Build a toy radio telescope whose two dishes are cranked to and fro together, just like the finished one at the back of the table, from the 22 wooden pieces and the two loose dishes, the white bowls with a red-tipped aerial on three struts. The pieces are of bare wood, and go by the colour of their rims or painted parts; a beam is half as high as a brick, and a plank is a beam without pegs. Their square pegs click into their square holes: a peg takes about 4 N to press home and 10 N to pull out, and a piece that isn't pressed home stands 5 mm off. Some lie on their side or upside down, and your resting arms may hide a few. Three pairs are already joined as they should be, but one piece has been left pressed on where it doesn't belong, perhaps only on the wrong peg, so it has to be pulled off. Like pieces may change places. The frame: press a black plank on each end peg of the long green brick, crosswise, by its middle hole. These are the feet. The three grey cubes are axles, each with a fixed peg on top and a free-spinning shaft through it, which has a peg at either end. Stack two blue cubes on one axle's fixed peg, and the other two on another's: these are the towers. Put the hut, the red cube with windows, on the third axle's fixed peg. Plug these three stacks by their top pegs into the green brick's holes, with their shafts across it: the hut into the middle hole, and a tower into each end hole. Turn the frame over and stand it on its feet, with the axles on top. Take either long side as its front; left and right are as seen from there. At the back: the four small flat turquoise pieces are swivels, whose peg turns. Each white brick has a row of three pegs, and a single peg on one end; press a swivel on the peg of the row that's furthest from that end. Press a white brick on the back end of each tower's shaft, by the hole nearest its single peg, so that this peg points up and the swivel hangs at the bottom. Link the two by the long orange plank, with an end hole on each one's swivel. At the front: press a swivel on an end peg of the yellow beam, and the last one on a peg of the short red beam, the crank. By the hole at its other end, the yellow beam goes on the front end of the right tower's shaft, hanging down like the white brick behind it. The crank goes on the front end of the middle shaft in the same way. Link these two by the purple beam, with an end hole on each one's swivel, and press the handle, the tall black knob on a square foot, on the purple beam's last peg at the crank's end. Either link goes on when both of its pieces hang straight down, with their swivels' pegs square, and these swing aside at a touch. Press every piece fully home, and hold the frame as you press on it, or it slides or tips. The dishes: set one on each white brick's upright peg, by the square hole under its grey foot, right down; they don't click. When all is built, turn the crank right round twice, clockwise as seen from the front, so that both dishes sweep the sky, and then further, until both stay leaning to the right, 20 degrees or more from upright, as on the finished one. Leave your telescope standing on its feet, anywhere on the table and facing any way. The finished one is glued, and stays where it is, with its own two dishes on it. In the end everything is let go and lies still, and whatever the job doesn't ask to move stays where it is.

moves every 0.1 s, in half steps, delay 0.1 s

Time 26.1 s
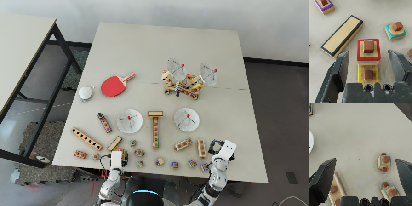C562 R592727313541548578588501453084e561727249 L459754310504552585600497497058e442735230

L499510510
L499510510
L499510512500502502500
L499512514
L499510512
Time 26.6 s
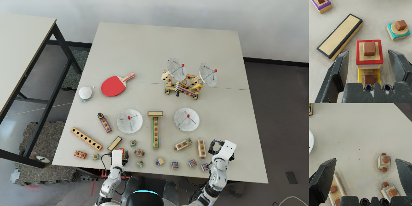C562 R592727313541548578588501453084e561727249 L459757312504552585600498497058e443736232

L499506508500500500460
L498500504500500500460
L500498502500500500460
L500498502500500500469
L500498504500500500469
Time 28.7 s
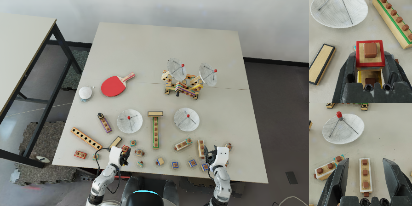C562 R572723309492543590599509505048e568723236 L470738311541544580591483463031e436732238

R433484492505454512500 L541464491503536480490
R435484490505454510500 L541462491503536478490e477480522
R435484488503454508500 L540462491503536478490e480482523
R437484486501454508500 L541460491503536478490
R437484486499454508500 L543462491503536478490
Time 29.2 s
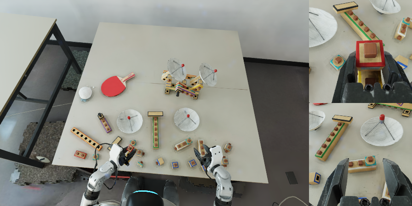C562 R558720306458539582590514540048e572719234 L479730309568534566574471439031e432729243

R435482488499456508500 L541462491503536478490
R435484488499456508500 L541464491503536478490
R433484487497454508500 L540462491503536478490
R435484486495454508500 L540462491503536480490
R435484486493456509500 L538464491503536480490
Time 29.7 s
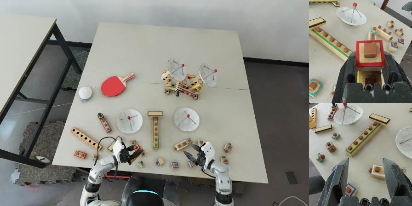C562 R543716304430538560570519569048e574714239 L489721307588519544548464420032e432727251

R435486484491456509500 L538464491503536480490
R433486485490456507500 L536464494503536480490
R433486485488456507500 L538464493503536480490
R433486485488458507500 L538464493503534480490
R437488484486460507500 L536466494503532482490
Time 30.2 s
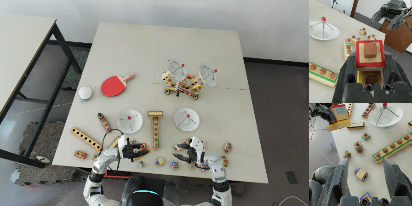C562 R528712301412537530541525588048e574710249 L498713305598504517517461409032e435725260

R443492486484464505500 L530470496501530484490
R455494491488472505500 L524476498501524486490
R464498496490482503500 L518480501501518488490
R472500498494490502500 L514484501501512492490
R476498502498494502500 L512484501502510494490
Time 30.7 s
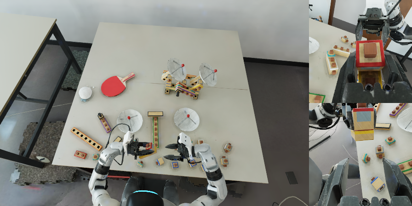C562 R517711298407536505518534592048e570707259 L505708303600493497495462408032e440724267

R480498501 L510486501502508494490
R480494503500496502500 L508486501502508494490
R482494503 L506486502504508494490
R482494503500496502500 L506486504504506494490
R484496503 L508486503502506494490
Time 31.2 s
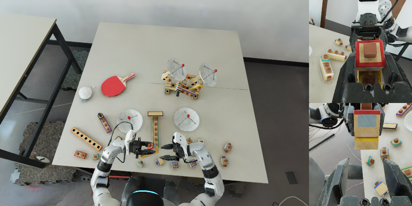C562 R512712298407536500515536592048e568708262 L507706302599490490487462408032e442723269

R488494505500498504500 L506488504502504496490
R494492504 L502490504
R496490504 L500492504
R498490504 L500490504
R498490504 L500490504
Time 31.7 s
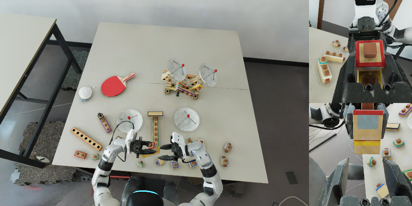C562 R511713298407536499513538592048e567709263 L508705302599488488484462409032e443723270

R498490506 L500492504
R498490506 L500494502
R500492504 L500496502
R500496502 L500496500
hold
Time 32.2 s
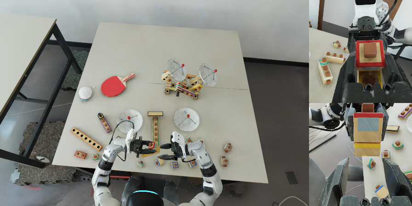C562 R510711298406535499513537592048e567709263 L508705303599488488484463408032e443723271

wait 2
R486504499500498496500
R474508500
R470514500498498494500
R474514500498498494500
R482512499498498494500
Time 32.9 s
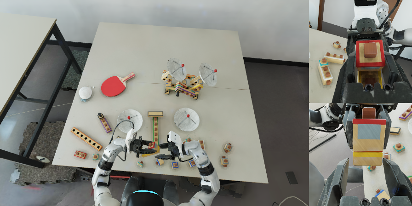C562 R506712299407536498512536592048e565709265 L508704303598488488484463408032e443723271

R486510497498498494500
R486510499
R484510499498498494500
R484510499
R486510499
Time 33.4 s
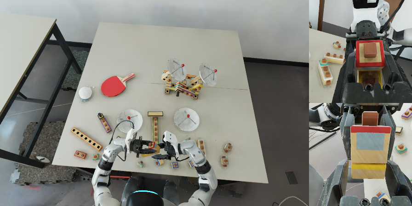C562 R503713299408538497512537592048e563709267 L508704303598488488484464408032e443723271

R492508499498500496460
R496504498500498498460
R498504498500498498466
R500504498500500498469
R500504498498500498469
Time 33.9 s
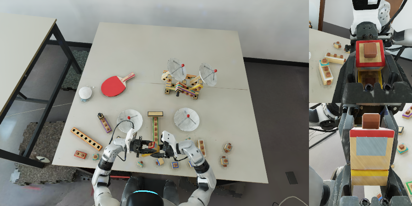C562 R502714299408539496512537592031e562709268 L508704303599488488485464408032e443723271

R498504498500500498469
R500504498
hold
hold
hold
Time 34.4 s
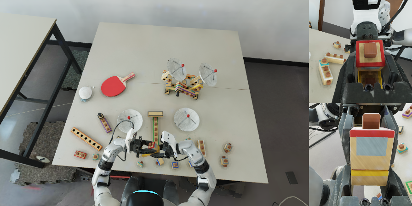C562 R502714299408540496512536592031e562709268 L508704303599488488484463408032e443723271

hold
R502510500496500498490 L498492502502500498490
R504514500494502496490 L496486504504498496490
R506514500494502496490 L496486506506498496490
R508518499492504495490 L496478506508498493490
R510522497490504495490 L495474508510496493490
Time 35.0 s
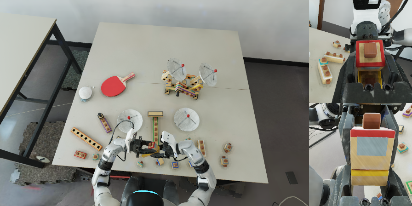C562 R501714299408540496512537592031e562709268 L508705303599488488484462409032e443723271

R510524499490504495490 L495472508509496491490
R512524497489504493490 L493468511511496491490
R512524499489506493490 L493466511511496489490
R514528499487506491490 L491464511513494489490
R514526497487506493490 L491464511513494489490
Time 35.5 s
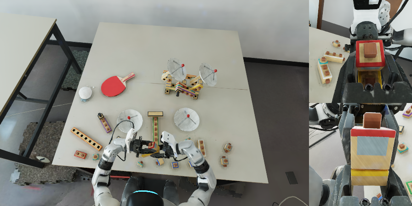C562 R501714299408540496512537592031e562710268 L508705303599488488484462409032e443722271

R514526497487506493490 L493464511513494489490
R514526497487506493490 L493466511513494489490
R504512500494502498490 L498480502508500495490
R500494504
R500494504 L498500504
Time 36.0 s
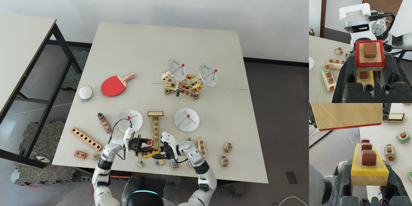C562 R503719298410544496517542589031e562710267 L507700304598483489484469406032e443722272

R500496502 L498502504
L498502504
hold
hold
hold
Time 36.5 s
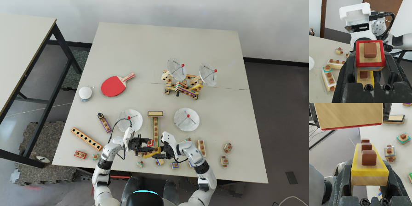C562 R503719298410543496516542589031e562710267 L506700304598484489484469406032e443721272

hold
R504502498 L488500529505508508490
R506506498 L478500556509516513490
R506506496 L478508558507514516490
R506506496 L471536550507512522490
R506508496 L465552544512514527490
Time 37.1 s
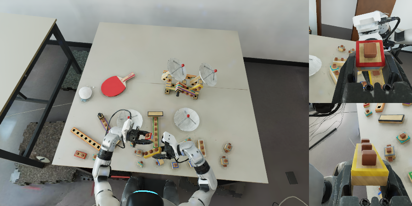C562 R504719298410543496516542589031e563710267 L503699312598491481479473406032e445712279

R504506496 L460568537518512533490
R502504498 L460586525519508537490
L462594503516508533490
L468590494518508529490
L477566492513506519490
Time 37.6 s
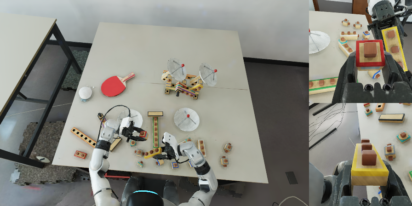C562 R504720298410543496516542589031e563711266 L495713317595518475478482404032e445701283

L479562489515506519490
L477566486515504521490
L477564486515502521490
L481566481515504521490
L483568479515504521490
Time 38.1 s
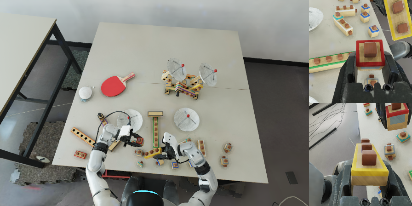C562 R505720298410543496516542589031e563711266 L491727314590535474476489403032e442702282

L481568479515504521490
L487544487511502515490
L493536490509502509490
L493536492504500506490
L491538493504500506490
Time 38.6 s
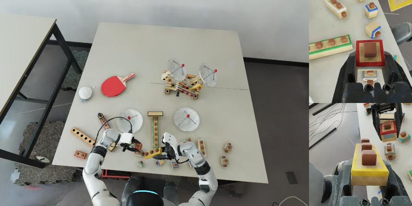C562 R505720298410543496516542589031e563711266 L488738310584548475475495403032e439704279

L494530494e500500500
L496526496502500504490e502498502
L498522496
L496514500
L500510500
